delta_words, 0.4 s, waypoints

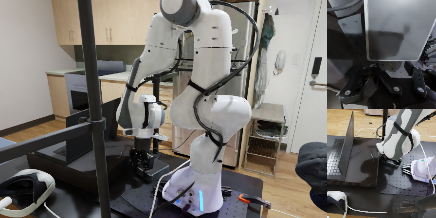R -104 541 778, -9 98 -20, 72 -7 -70, 65. Camera 574, 0 30 95, 100 0 0

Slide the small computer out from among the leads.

R right 36 away 27 tipnear 1 cw 6 tipright 2 close 1
